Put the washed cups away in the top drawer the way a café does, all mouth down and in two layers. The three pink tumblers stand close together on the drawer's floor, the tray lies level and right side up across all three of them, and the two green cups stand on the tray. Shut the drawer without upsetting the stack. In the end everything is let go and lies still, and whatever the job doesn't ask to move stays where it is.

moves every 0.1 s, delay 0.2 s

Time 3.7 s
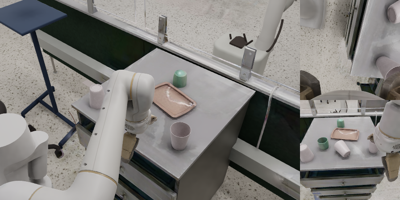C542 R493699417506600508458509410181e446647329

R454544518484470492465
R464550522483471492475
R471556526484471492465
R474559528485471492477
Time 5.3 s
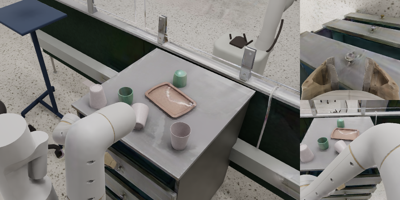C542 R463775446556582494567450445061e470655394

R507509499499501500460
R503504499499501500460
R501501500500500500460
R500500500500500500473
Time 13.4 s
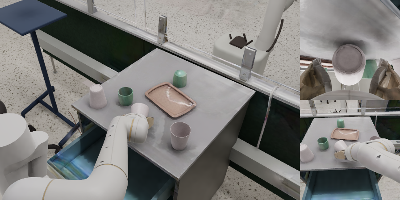C542 R490723469507564576600500492113e452647333

R500500500500500500460
R500500500500500500460
R500500500500500500460
R500500500500500500460
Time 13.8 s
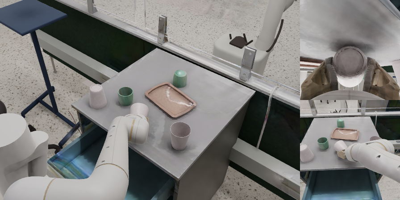C542 R490724469506564576600500492065e453647333

R500500500500500500460
R500488500
R500476500
R500467500
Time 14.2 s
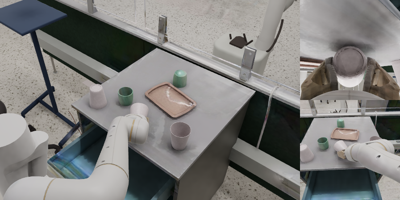C542 R490724469506565576600500493065e453647333

R499466500
R499479500
R500492500
hold
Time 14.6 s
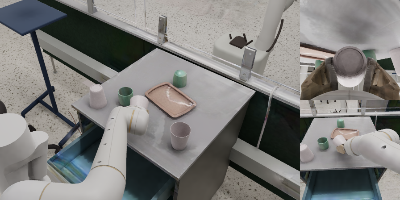C542 R490714469506565576600500493065e451647331

hold
R486499496497495495490
R473498493494489491490
R457496491491482485490
R447497490489478482490
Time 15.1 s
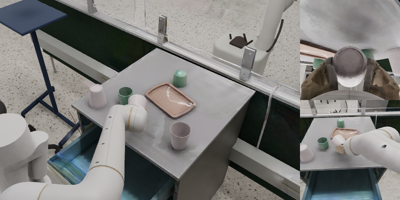C542 R489712469506565575600497495065e450647330

R437497488487473480490
R433498486485470478490
R434503486484468478490
R437508485484466480490
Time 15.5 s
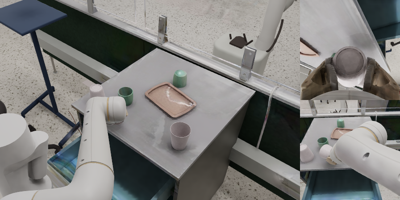C542 R466713463501578562590472534065e448648327

R448519489484467479490
R457528493485467478490
R467542500485467474490
R476551504486467471490
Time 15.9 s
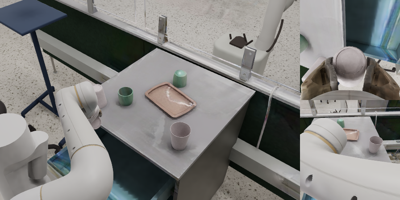C542 R444719457503590543552462576065e453648334

R483557509487467469490
R489559512489467468490
R494557516490467467490
R498553519491467467490
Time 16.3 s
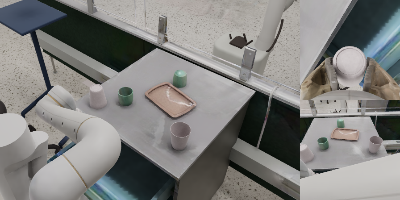C542 R437738460527590534495467594065e460648357

R503548523494469468490
R508545525496471470490
R506545516497482481490
R502546507497491491490
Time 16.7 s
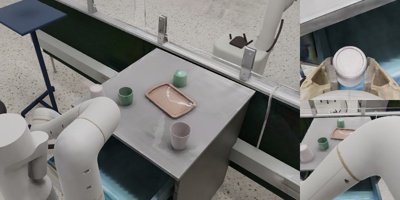C542 R439757469550575544443490582065e462650388

R501541502498496496490
R501537499
R500526499
R500518499
